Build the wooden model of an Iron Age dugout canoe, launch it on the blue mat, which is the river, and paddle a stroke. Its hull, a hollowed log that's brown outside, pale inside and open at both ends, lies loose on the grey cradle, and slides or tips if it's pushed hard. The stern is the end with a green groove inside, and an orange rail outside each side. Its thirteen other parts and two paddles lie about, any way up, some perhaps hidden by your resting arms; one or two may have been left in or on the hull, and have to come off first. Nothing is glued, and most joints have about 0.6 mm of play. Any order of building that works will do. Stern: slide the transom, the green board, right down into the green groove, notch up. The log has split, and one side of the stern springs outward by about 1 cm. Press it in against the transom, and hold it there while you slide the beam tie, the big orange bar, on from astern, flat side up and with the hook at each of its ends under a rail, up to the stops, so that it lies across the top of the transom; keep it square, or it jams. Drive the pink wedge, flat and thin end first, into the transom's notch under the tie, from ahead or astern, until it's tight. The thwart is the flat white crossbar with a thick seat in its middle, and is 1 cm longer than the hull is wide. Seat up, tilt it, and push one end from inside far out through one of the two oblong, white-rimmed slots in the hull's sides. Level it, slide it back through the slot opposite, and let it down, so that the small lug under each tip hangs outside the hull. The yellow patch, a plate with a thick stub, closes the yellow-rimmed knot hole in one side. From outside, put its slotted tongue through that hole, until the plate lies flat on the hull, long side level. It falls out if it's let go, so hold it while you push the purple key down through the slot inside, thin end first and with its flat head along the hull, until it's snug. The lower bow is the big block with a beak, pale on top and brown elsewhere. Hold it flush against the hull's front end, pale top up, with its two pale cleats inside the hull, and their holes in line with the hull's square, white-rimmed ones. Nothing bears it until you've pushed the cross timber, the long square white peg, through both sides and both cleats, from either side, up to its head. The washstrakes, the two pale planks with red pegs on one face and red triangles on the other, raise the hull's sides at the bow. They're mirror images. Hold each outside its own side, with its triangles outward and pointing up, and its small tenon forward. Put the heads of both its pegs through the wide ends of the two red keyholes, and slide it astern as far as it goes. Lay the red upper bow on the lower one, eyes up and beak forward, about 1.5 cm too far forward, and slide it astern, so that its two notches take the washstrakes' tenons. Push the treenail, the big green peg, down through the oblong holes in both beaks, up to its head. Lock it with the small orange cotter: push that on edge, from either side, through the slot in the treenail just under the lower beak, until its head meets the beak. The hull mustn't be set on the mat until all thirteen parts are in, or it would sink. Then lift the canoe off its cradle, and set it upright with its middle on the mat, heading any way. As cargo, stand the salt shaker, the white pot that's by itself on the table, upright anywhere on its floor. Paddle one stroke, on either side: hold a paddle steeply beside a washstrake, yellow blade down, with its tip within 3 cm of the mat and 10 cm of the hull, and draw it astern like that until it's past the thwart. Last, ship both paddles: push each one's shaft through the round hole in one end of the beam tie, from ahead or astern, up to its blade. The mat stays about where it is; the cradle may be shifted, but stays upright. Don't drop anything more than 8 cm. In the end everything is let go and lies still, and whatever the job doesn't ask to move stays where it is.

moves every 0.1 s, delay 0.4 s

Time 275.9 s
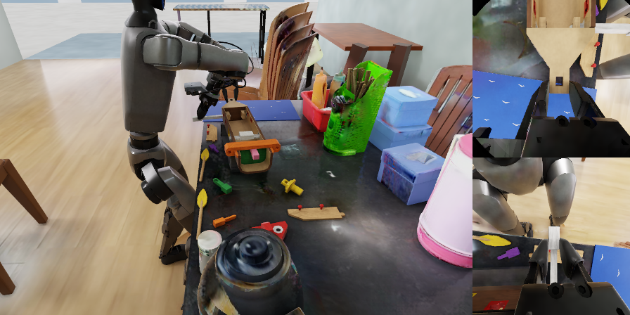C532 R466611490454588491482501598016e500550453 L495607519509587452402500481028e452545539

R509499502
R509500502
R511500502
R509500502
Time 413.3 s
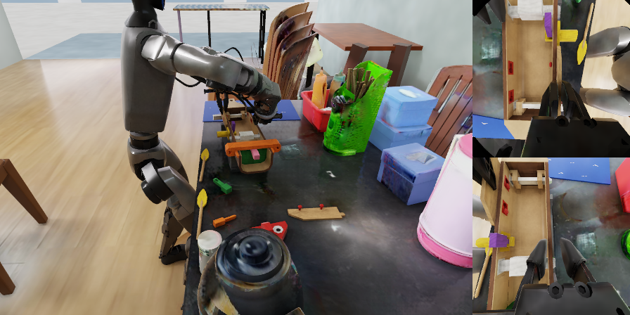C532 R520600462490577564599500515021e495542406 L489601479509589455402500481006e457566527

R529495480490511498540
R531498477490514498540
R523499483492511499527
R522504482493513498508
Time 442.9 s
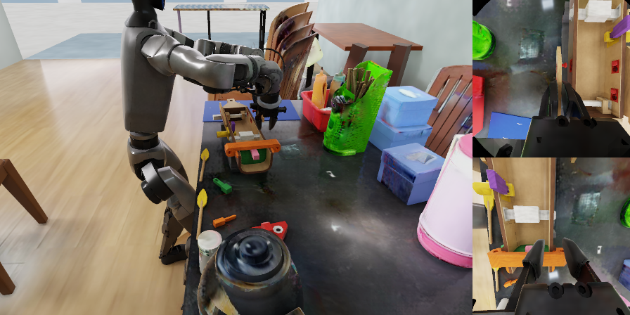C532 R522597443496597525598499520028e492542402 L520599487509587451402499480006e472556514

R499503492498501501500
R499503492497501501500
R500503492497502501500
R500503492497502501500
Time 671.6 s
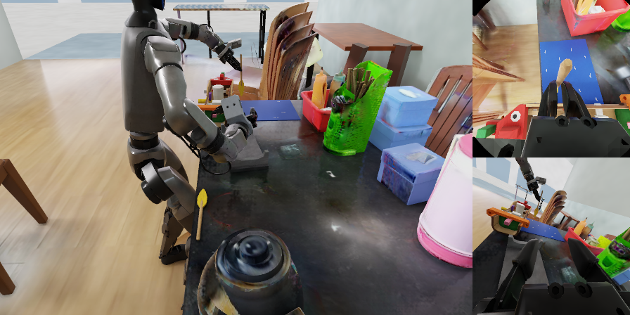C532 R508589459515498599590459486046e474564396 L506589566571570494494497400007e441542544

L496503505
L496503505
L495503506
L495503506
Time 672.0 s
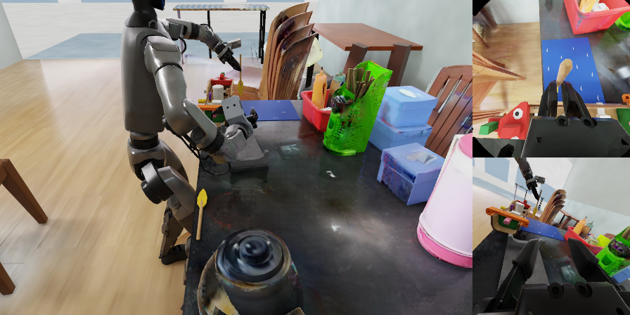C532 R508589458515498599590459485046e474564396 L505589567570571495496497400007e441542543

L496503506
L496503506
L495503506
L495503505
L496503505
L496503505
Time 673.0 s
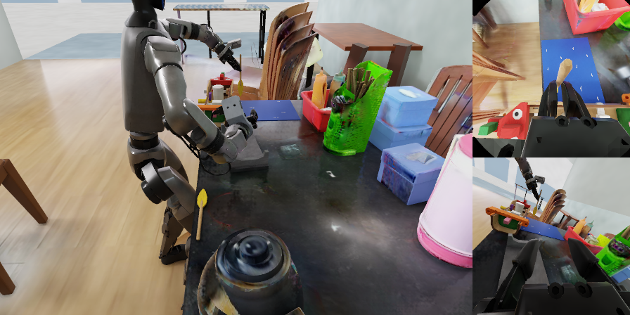C532 R508590458515498599590459485046e474564396 L505589567570571495495497400007e441542543

L495503506501498502494
L495503506501498502494
L495503506
L496503506
L496503506
L497502504
L497502503
L497502503
L497506504
L497511505
L496515506
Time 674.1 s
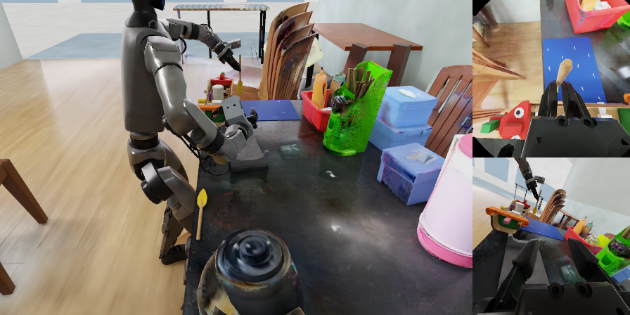C532 R508590458515498599590459485046e474564396 L505590567570571496496498400007e441543543

L495517507
L495512502
L496509496
L495505486
L497504477
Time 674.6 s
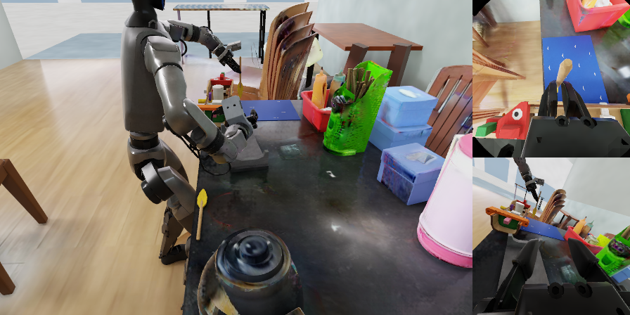C532 R508590458515498599590459485046e474564396 L505592568570571495496498400007e442544543

L496502472
L498503469
L498502469
L497502470
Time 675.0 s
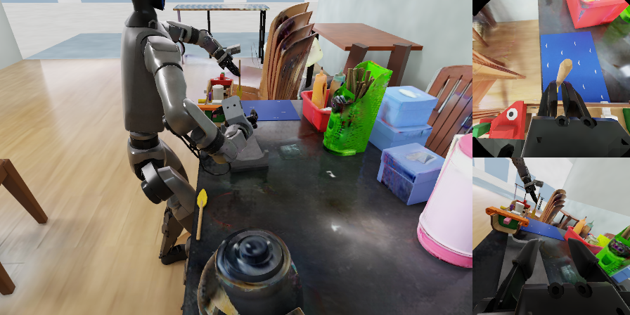C532 R508590458515498599590459485046e474564396 L504595565570572496496499400007e440544543

L497501471
L497502471
L497502471
L496502471
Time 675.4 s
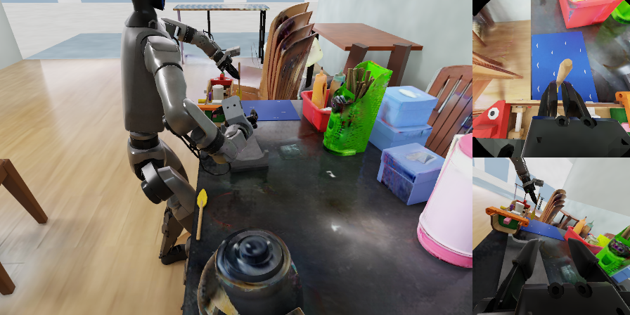C532 R508590458515498599590459485046e474564396 L504595555570572496496499400007e435542544

L496501471
L496501471
L496502482
L497502484
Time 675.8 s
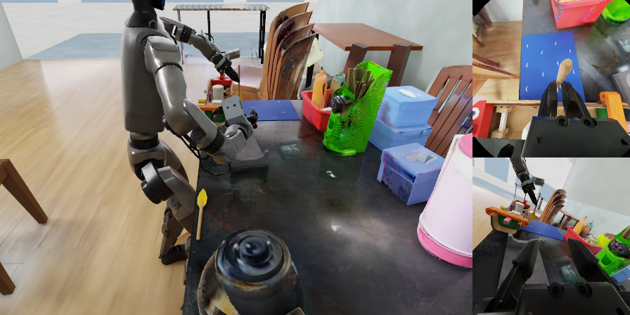C532 R508590458515498599590459485046e474564396 L503594544570572496496499400007e434541544

L497503485
L497502482e499508500
L497502488e499508500
L499500490
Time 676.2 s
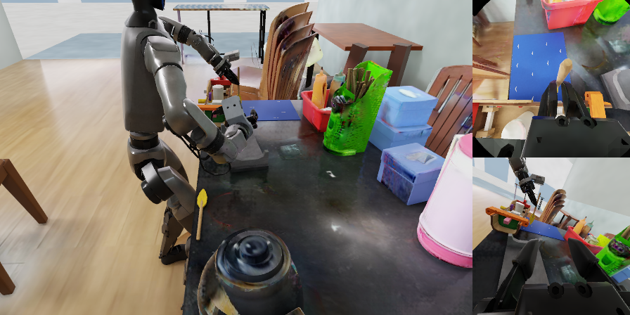C532 R508590458515498599590459485046e474564396 L503594536570572496496498400007e433541544

L501498493
L499501491
L498502491
L498502491
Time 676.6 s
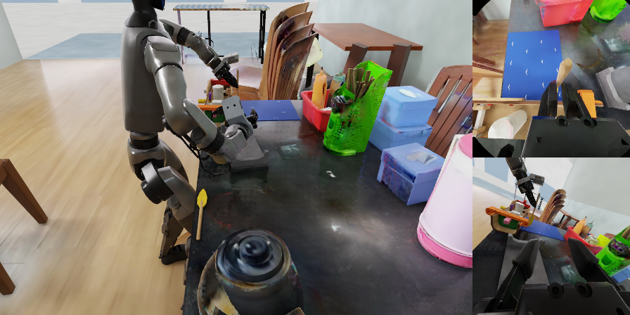C532 R508590458515498599590459485046e474564396 L502595531569572496496498400007e433543544

L498502491
L498502493
L498502496
L498502499
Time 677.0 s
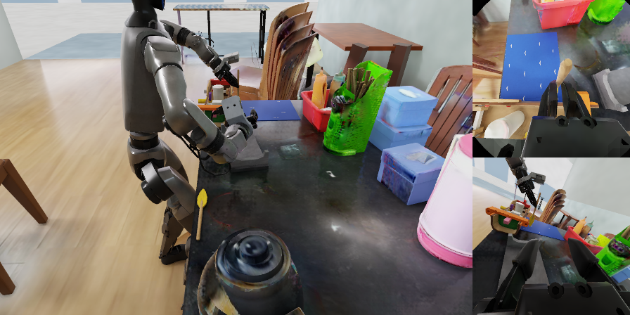C532 R508590458515498599590459485046e474564396 L503594528570572497497499400007e434544544

L498501500
L498502500
L498502500
L499502501
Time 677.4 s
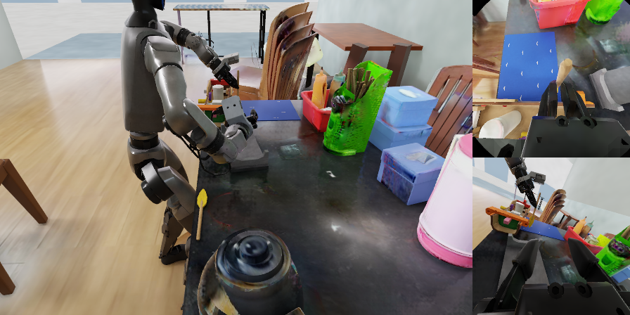C532 R508590458515498599590459485046e474564396 L503594526570572496496499400007e434544544

L498502501
L498502501
L498502501
L498502501
L498502501
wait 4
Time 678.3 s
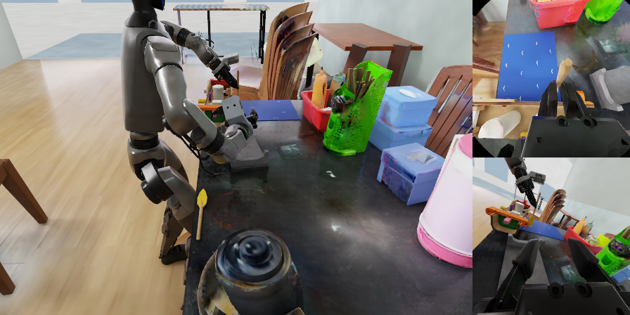C532 R508590458515498599590459485046e474564396 L502594525570572496496498400007e434544544

L506486500
L512472499
L516466489492501498494
L515471478484502497494
L514477472479504497494
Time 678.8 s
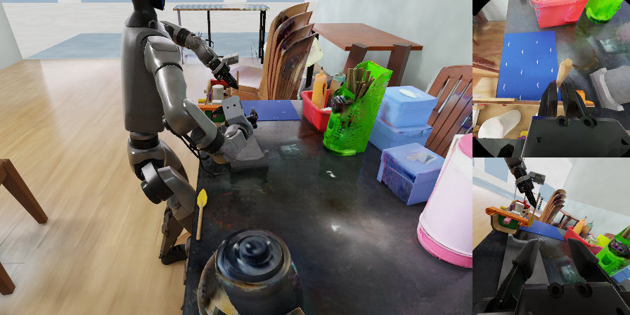C532 R508590458515498599590459485046e474564396 L502594525569572497497498400007e434544544

L514478471477505497494
L510485477477505499494e506520498
L508491480477505500494
L505492485478505501494
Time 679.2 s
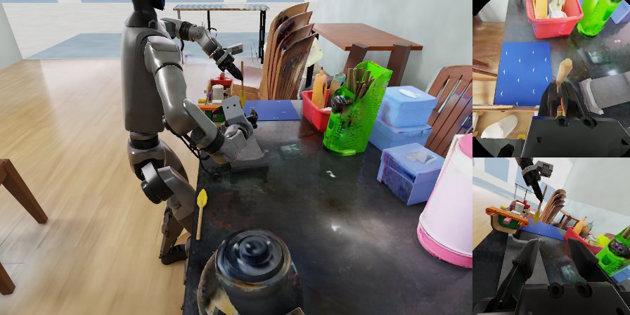C532 R508590458515498599590459485046e474564396 L507584521571570488495488401007e437542544

L503494485478505501494
L500495485477505501494
L499493485477505500494
L499492485476505499494
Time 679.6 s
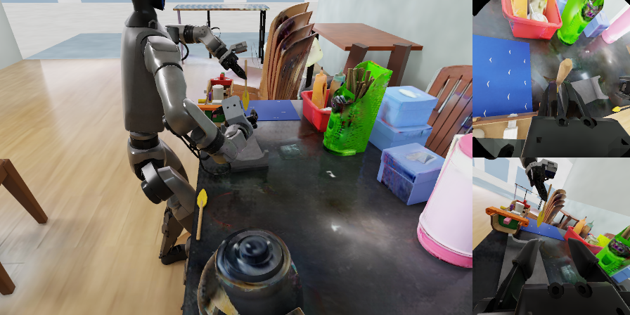C532 R508590458515498599590459485046e474564396 L510581513569564466491462408007e439548543

L500492487477504497494
L502495490477503494494e500524490
L504497492478503492494e500528487
L507498494480502489494
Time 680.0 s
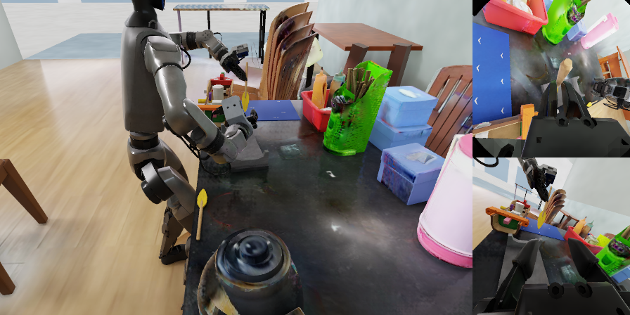C532 R508590458515498599590459485046e474564396 L510581508566553447487438423007e439556541

L508499497482502487494
L507502490482503486494
L505504485483505487494
L502504486488505491494
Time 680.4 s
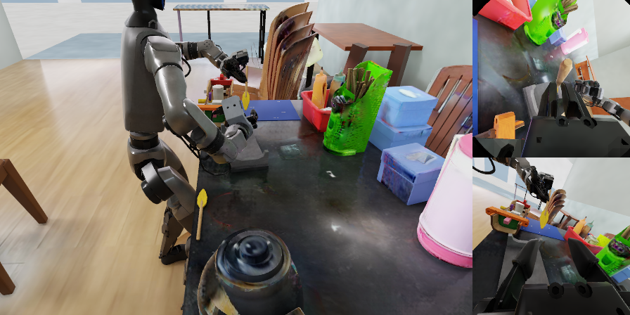C532 R508590458515498599590459485046e474564396 L510581504566532432481420444007e439564538

L499504487492505495494
L498503487494505497494
L498502485494505497494
L498502486495505497494
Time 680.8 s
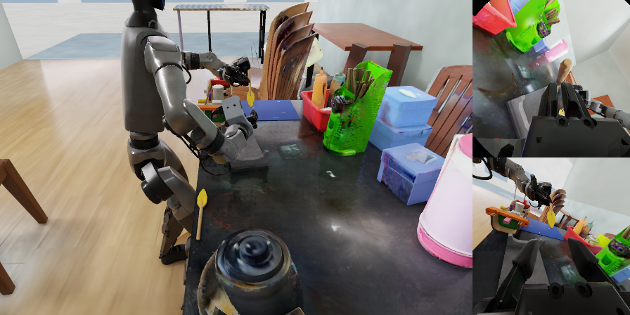C532 R508590458515498599590459485046e474564396 L513581501567506426467413462007e441570534

L498501487495505497494
L498501487496505498494
L498500487496505498494
L499499489497504498494
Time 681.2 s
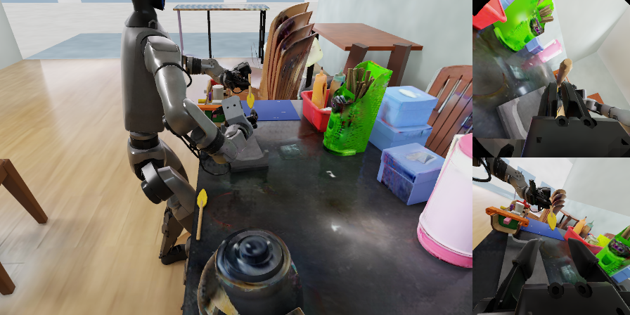C532 R508590458515498599590459485046e474564396 L513582498565499424463412469007e442572531

L499499492498503498494
L499498494499503498494
L499498494499503499494
L499498494
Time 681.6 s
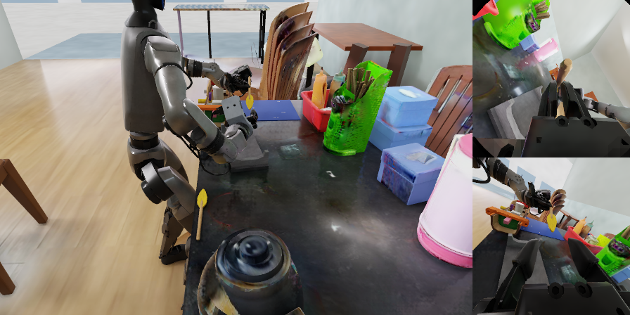C532 R508590458515498599590459485046e474564396 L512583495562493422460412476007e443573530

L499497494
L499497494
L499497494
L499497494
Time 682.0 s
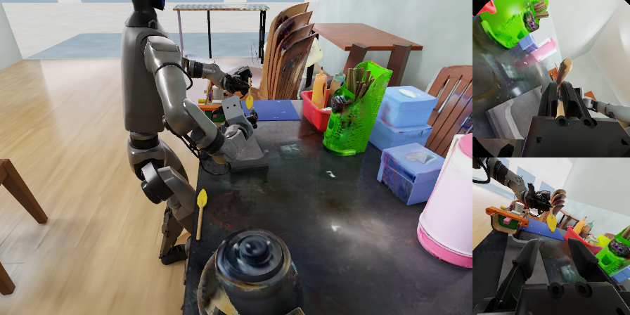C532 R508590458515498599590459485046e474564396 L512584495562492422459412477007e444573529

L499497494
L499497494
L499497494
L499497494
L499497495
L499498497
L500498498
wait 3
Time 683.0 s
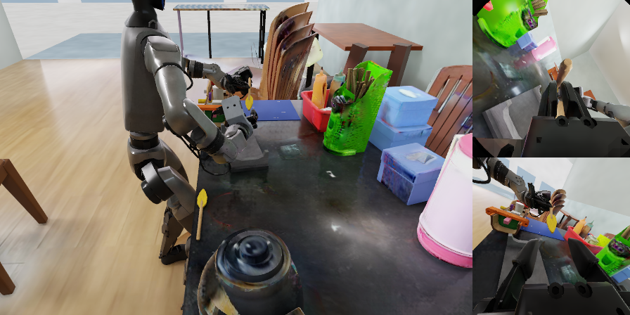C532 R508590458515498599590459485046e474564396 L512583493561492421459412477007e444573529

hold
R501500507
R503500514
R503500520
R503500521
R502501521
R502501521
R502501521499499501500
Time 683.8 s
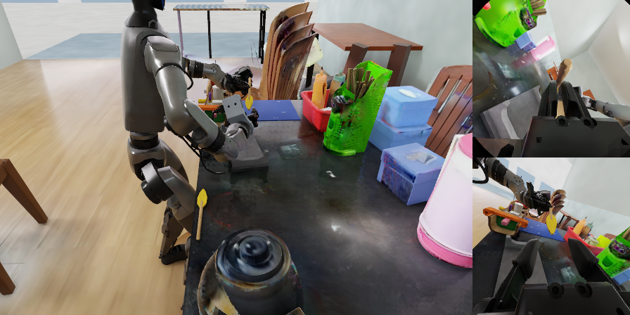C532 R509589461516498599590459485046e474565397 L512583493560491421458412478007e444573529

R502500520
R501500514
R500500512
R500500512
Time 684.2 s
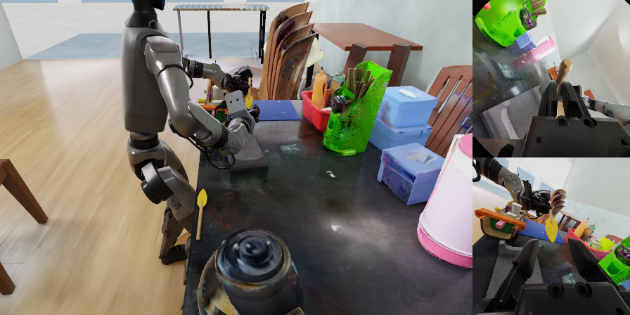C532 R511589468516498599590459485046e476567399 L512583493560491421458412478007e444573529

R500499513
R500499511
R500499507
R500499507
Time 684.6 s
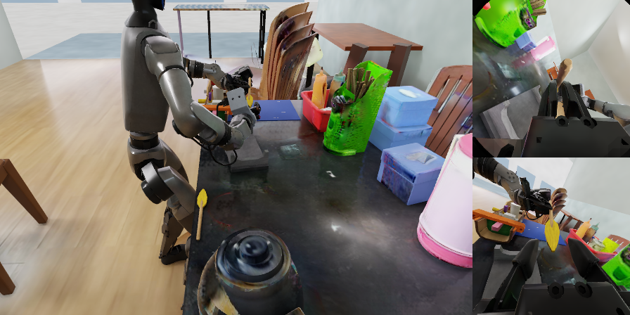C532 R511589473515499599590460485046e477568400 L512583493560491421458412478007e444573529

R500499508
R500499507
R499499506
R499498505
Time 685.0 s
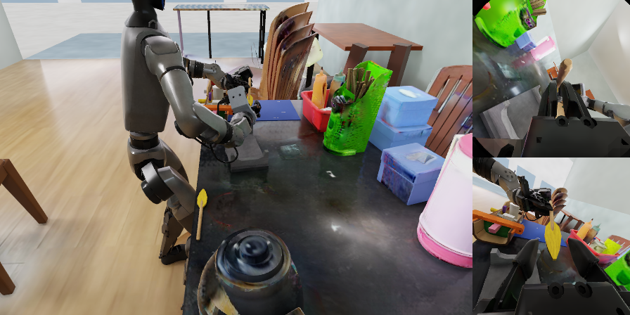C532 R512589476515499599591460485046e478569402 L512583493560491421458412478007e444573529

R499498505
R499498503
R499498503
R499498502
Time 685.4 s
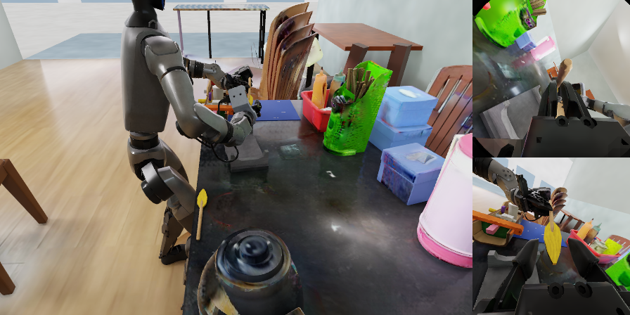C532 R512589477516499599591461485046e479569402 L512583493560491421458412478007e444573529

R499498502501499499460
R499498502501499499460
R499498502500499499467
R499498502500499499476
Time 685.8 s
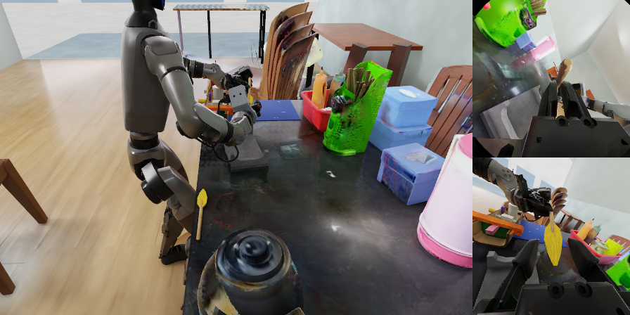C532 R512589478516499599591461485046e479569403 L512583493560491421458412478007e444573529

R499498502500499499476
R499498502500499499476
R499498502
R499498502
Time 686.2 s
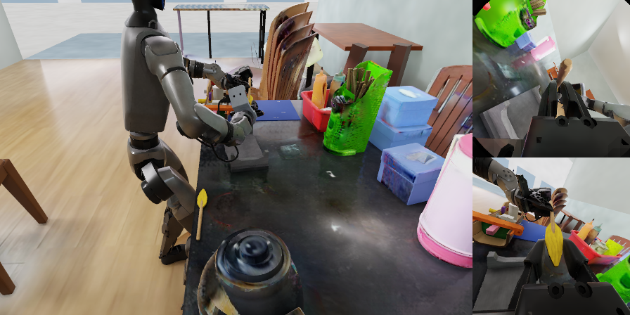C532 R512589478515499599591461485025e479570403 L512583493560491421458412478007e444573529

R499498502
R499498502
R499498501
R499498501
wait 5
L499501500500500500514
L500501500500500500510
L500500500500500500507
R501502499
R501502499 L500500502
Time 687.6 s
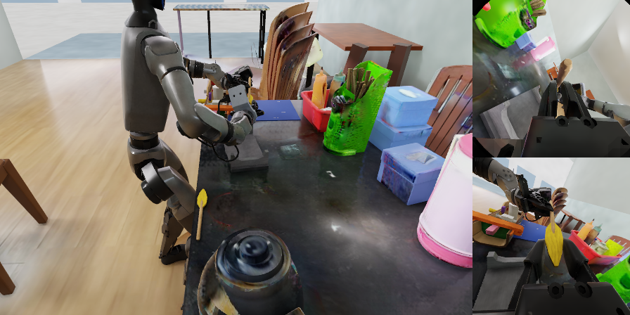C532 R512589478515499599591460486025e479569403 L512583493560491421458412478007e444573529

R501502499 L501500502
R501502499 L496500509
R501502499 L492501514
L490502516
L494501511
L495500510
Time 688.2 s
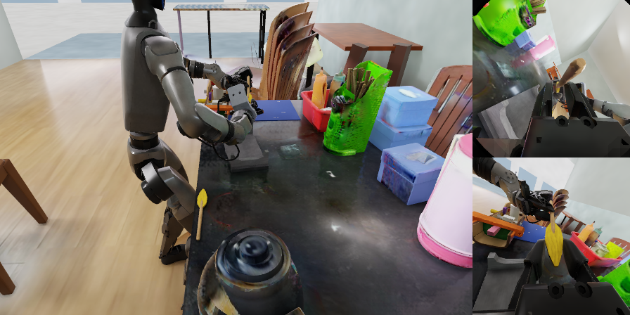C532 R512589478514499599590459487025e479569403 L512583493560491420458412479017e444573529

L495501510
L495501512
L495501510
L495501511
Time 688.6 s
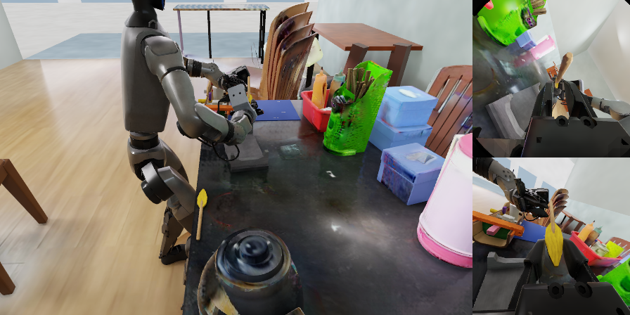C532 R512589478514499599590459487025e479569403 L509583496559491420458412479017e442572531

L495502511
L496501510
L498501507
L499501505
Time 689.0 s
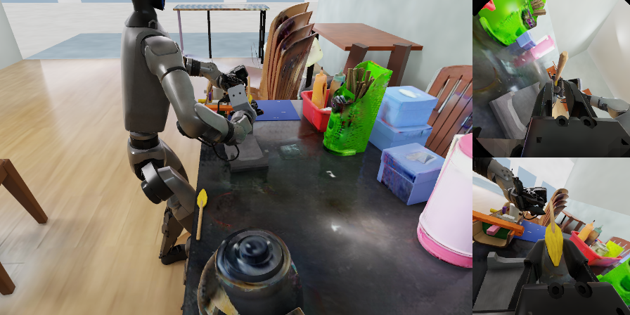C532 R512589478514499599590460486025e479570403 L507583498559491420458412479017e441572532

L500501504
L500501504
L500501504
L500501504
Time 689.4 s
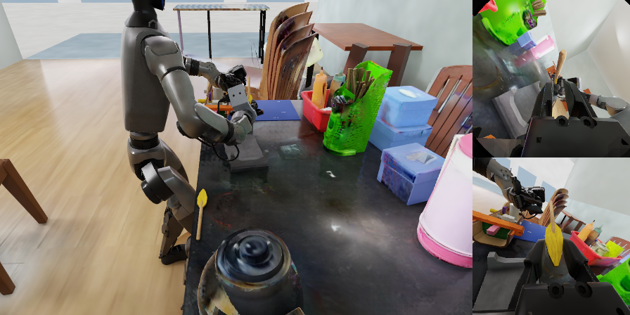C532 R512589478514499599590460486025e479570403 L506584500559491420458412479017e440571532

L500501504
L500500504
L500500504
L501500504
L501500503
L501500503
L500500503
L500500503
L501500503
L501500503
L500500503
L500500502
L501500502
L501500503
L501500503
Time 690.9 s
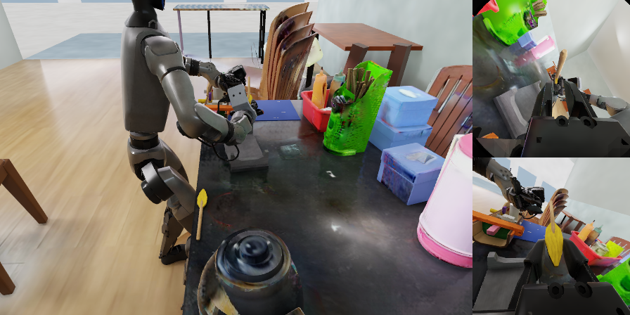C532 R512589478514499599590460486025e479569402 L506584500560491420458411479017e440571532

L501500503
L501500502
L501500502
L500500502
R488500495502498507490 L500501502508503499500
R475500491504496514490 L499503501515506498500
R465499488506495519490 L498506501520509498500
R465497489506495520490 L497508501521510498500
R468498490505497521490 L497508502521511498510
R471500490504497521490 L497508503521511498510
R474503492502498521490 L497508503521510498506
R477506494500498521490 L498509504521510497500
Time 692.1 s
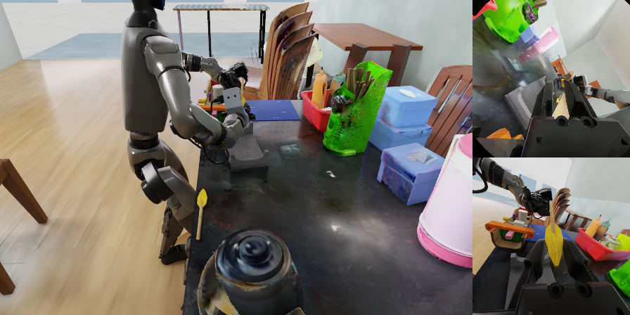C532 R504590475512498599596475488025e475568399 L506585501553503415454417468017e442568534

R477509498498496521490 L498507504521511497500
R477511502496494521490 L499506505521511496500
R474514504494492521490 L498506505521511496500
R472516506493491521490 L497505505520512496500
